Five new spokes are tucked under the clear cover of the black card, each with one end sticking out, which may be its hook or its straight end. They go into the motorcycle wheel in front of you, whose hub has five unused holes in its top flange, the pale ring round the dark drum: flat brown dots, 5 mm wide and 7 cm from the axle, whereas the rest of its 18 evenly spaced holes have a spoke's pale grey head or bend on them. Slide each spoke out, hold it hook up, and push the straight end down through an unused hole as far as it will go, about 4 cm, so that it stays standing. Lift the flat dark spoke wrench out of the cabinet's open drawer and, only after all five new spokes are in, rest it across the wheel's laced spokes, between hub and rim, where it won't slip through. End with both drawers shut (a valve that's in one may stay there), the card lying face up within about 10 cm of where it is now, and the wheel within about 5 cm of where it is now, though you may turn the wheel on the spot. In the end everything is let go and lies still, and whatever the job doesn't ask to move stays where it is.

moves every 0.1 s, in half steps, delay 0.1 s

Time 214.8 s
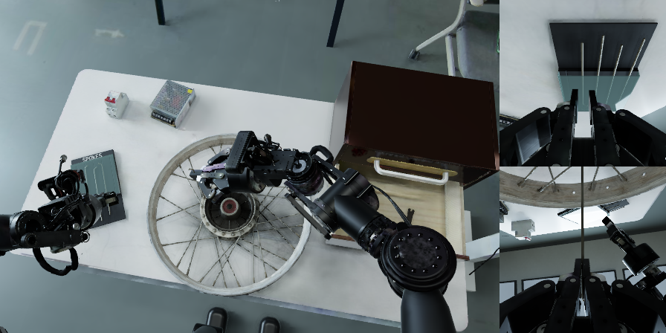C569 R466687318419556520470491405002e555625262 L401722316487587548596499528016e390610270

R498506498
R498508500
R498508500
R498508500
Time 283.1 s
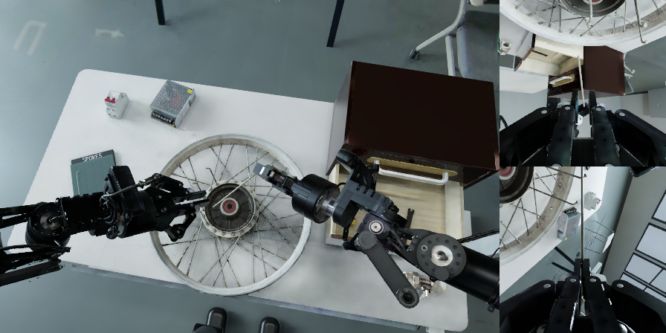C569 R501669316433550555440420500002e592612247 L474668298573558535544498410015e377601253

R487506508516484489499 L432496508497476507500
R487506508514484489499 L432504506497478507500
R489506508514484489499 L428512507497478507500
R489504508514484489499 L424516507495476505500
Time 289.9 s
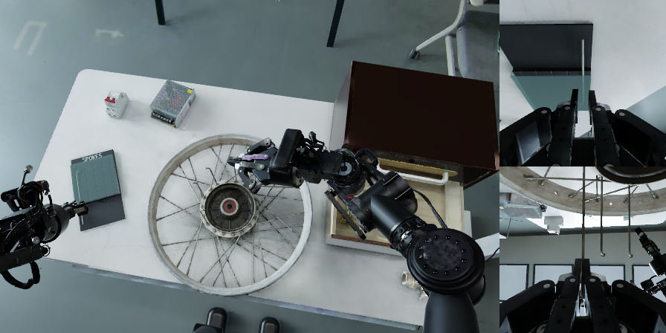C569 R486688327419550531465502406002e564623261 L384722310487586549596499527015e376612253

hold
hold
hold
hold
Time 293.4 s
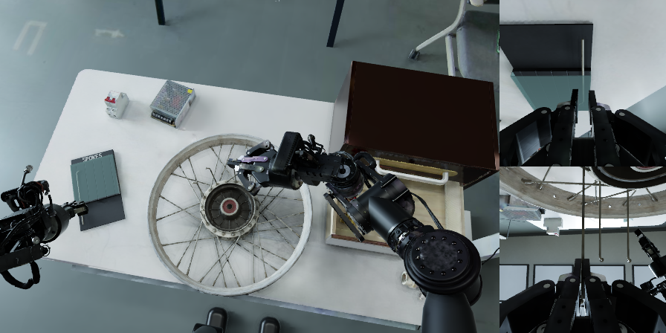C569 R486690326419550531465502406002e563625260 L384722310487586549596499527015e376612253

R500512500
R500514498
R500514498e497520494
R500516498e497522494
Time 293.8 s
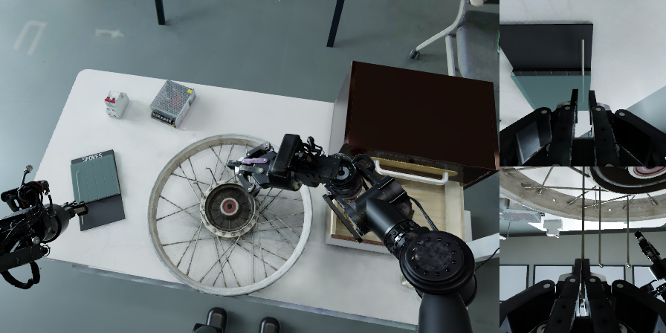C569 R486693326419551531466502406002e562627260 L384722310487586549596499527015e376612253

R500512500
R498512500
R498512500
R498512500
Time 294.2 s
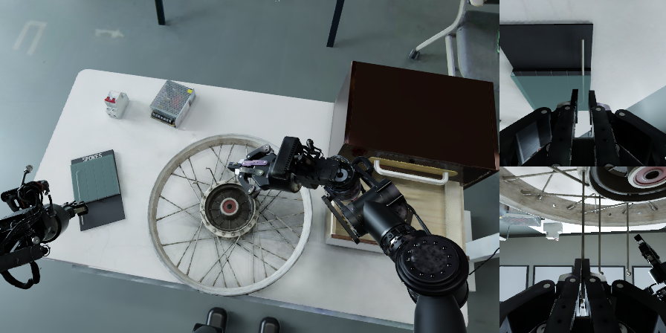C569 R486695326419550531465502406002e562630259 L384722310487586549596499527015e376612253

R500512500
R500514500
R500514498
R498512498
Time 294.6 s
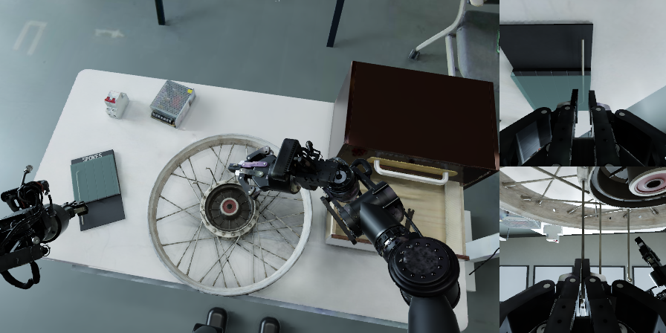C569 R486698326419550531465502406002e560632259 L384722310487586549596499527015e376612253

R498510500
R500508500
R500508498
R500508498
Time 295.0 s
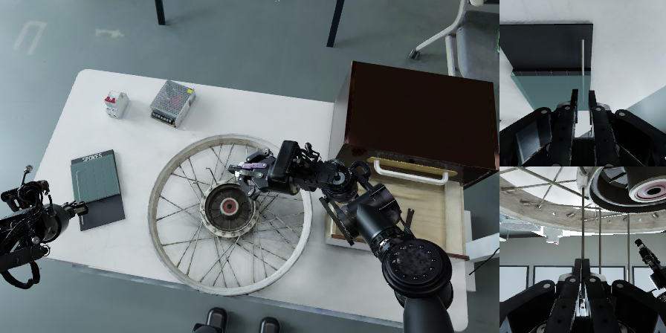C569 R486699326419550531465502406002e558633259 L384722310487586549596499527015e376612253

R500508500
R500508500
R500500500
R500500500
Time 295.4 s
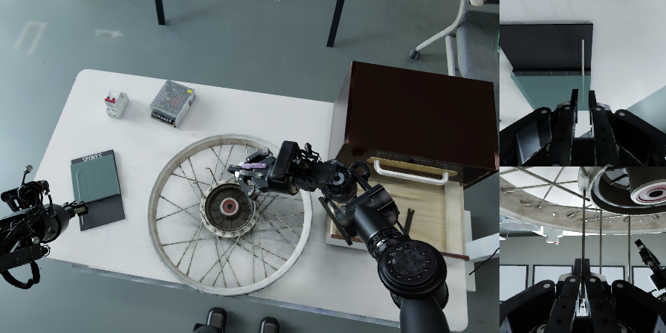C569 R485700327419550531465502406002e557634258 L384722310487586549596499527015e376612253

R502498502
hold
hold
hold
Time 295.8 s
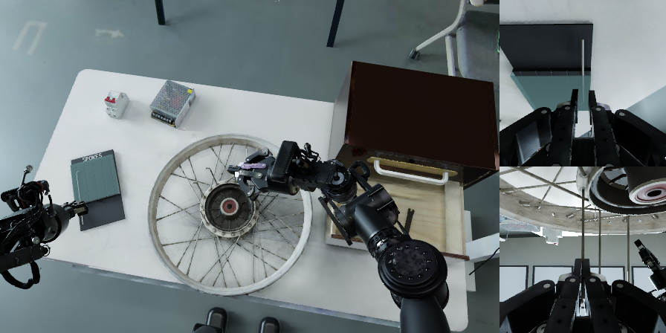C569 R485700327419550531465502406002e557634258 L384722310487586549596499527015e376612253

R502500502502500500520
R502500502502500500521
R502500502500500500516
hold
hold
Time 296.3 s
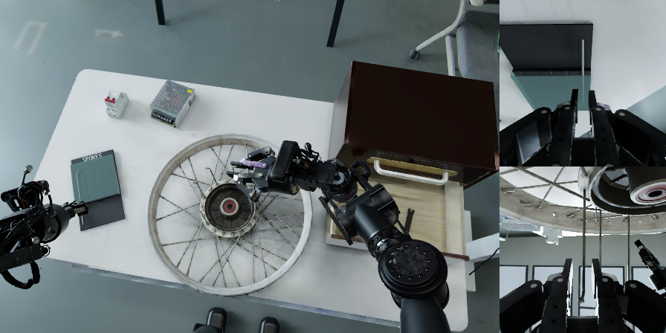C569 R486700327419550531466502406021e558634258 L384722310487586549596499527015e376613254

hold
hold
R513490494 L502528500
R529482489 L502556498
R553472489 L503562495
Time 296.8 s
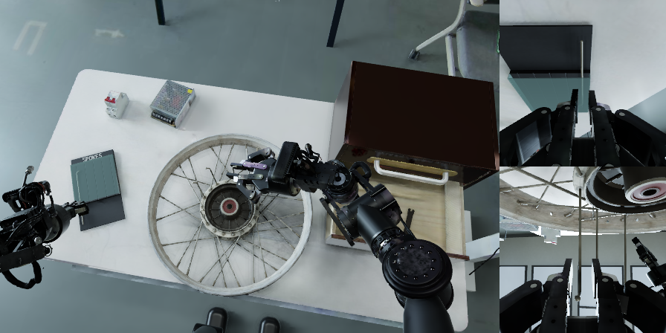C569 R487698325419550530466501406021e562632258 L383726311486586549596499528015e378615255

R564466485 L503552495
R549474491 L502530498
R538476495490514504509 L504520499
R533474492479524508509 L500514502
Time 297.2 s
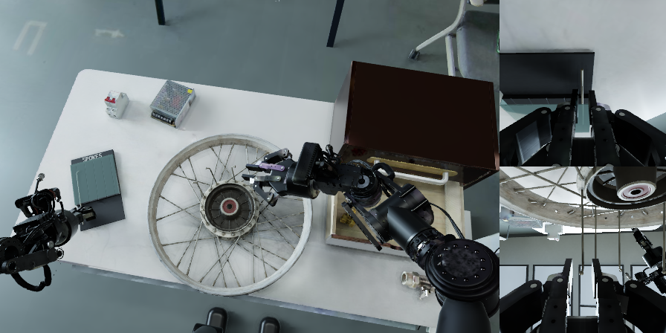C569 R496693322419550531463498407024e574625256 L383734310486586549596500527015e380622257

R547460488475526510506 L502512502
R556452486475528510500 L502508502
R539468493487518506500 L502504502500500498490
R518488501 L500500502500500500490
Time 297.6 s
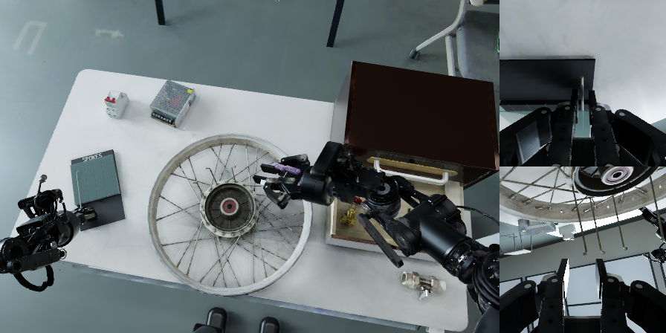C569 R504686319422550537449481416029e582620253 L384736310487586549596499527011e380623257

R505498503 L500500500502500500495
R502498502
hold
hold
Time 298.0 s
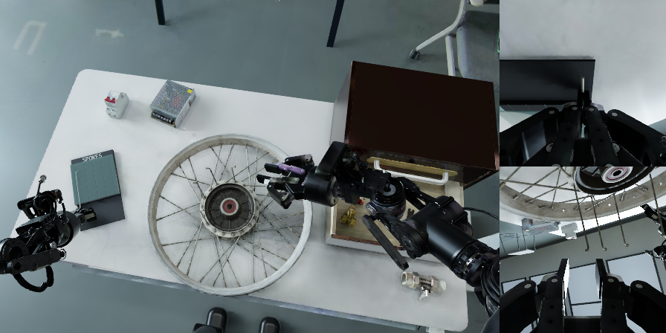C569 R504686319422550537449481416029e585619251 L383736310487586549596499528003e380624257

R523480494489512504500 L505498491498500500500
R546462484477522510500 L507496483
R558452482476526512500 L511496459
R559454479478528512500 L516498438498500498500
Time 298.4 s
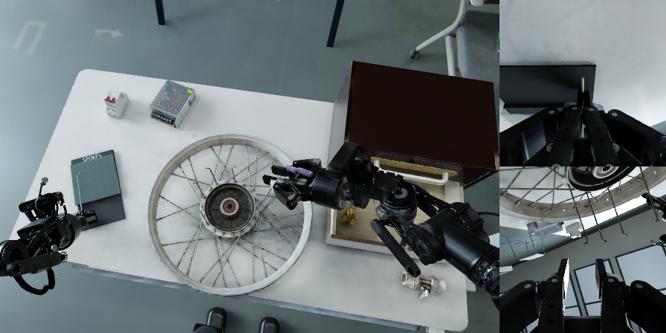C569 R510681316423550539441467427029e590615248 L386735307487586549596499527003e380623256

R538470487487518506500 L509502448
R538472485485516507500 L507500450
R545466478480522512500 L512498441
R538474485487518508500 L509504450
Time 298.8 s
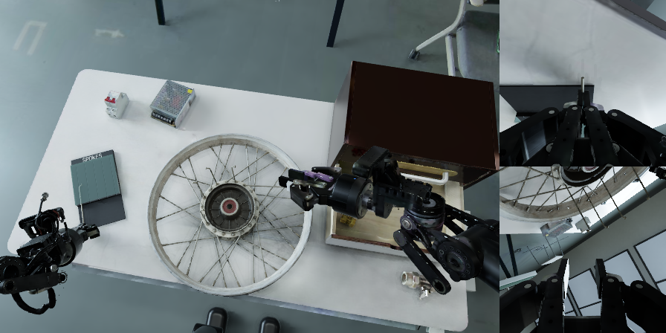C569 R518674312425550544434453441029e598610240 L389735296488587548596498527003e378622254

R536478484487518508500 L507502450
R535476480482520511500 L513500445
R530482485487516506500 L511502447
R528484487485518509500 L506502466498500500496
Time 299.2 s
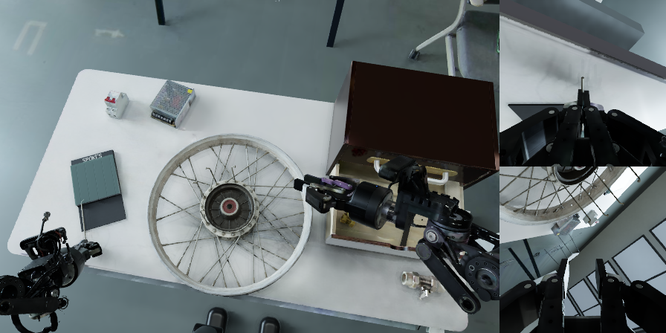C569 R525671309428550547431444455029e603607233 L391735286488587548596499527003e377623252

R527482483480522514500 L502500475e491506481
R522488488487516508500 L501500482e490504479
R516492489487516508500 L498490488
R516492489486518511500 L497480492
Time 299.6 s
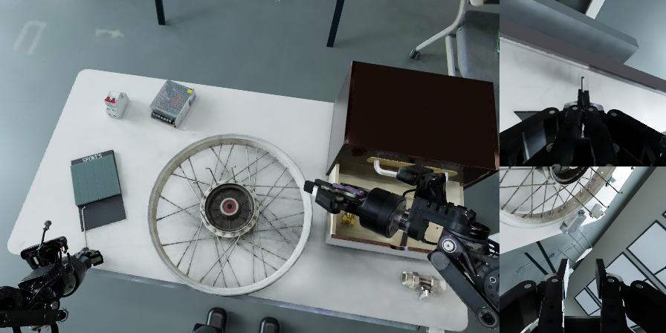C569 R528668306430550551431433471029e605605228 L392735283488587547596499527002e376623249

R516494489487516508500 L497478496
R511496494493510505500 L496486501
R509496494491512508500 L498494500
R511496494486518511500
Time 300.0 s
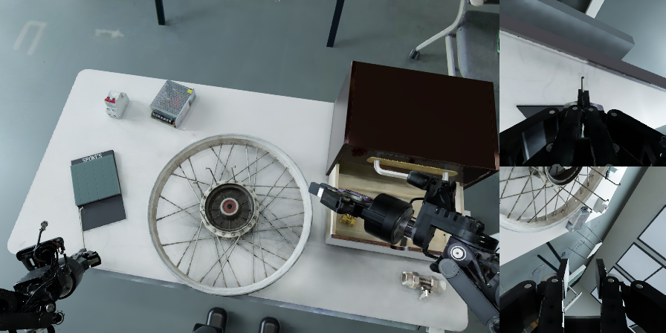C569 R530667305432550553433427483029e607604224 L392732282488587547596499527002e375621248

R513496492486518511500 Le494500487
R513494492482520513500 L496498503e494502487
R513496492479526518500 L495500497
R509498494488516510500 L495500497
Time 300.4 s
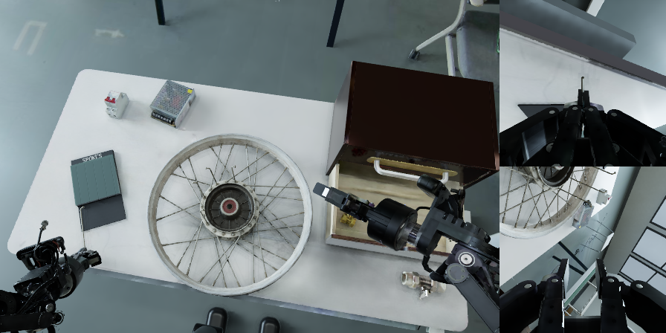C569 R533666303435550557441420503029e608603222 L392732282488587548596499527002e374621247

R503500495
R502500500
hold
hold
